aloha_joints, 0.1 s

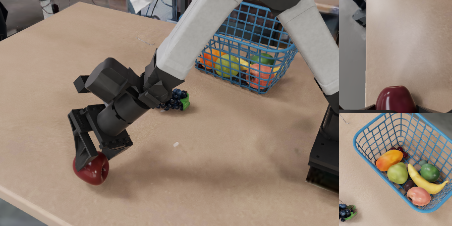R joints 31 127 69 12 5 45, 429 276 54, 64 29 -71, -12 -88 -46, 67. Camera 20 642 605, 40 -67 -63, -86 -50 -1
[0.538, 2.223, 1.213, 0.210, 0.083, 0.792, 0.91]

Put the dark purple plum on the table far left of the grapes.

[0.547, 2.231, 1.199, 0.181, 0.123, 0.782, 0.43]
